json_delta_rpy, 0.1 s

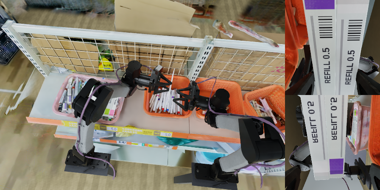R 299 -92 203, 17 99 -1, -3 -1 -100, 82. L 344 -46 211, -16 -99 -1, 3 -2 100, 51. Camera -85 47 909, 47 3 -88, 10 -99 2

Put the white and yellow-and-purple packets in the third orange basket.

{"right": {"grip": 0.91}, "left": {"position": {"x": -0.5, "y": -0.1, "z": 0.4}, "grip": 0.50}}
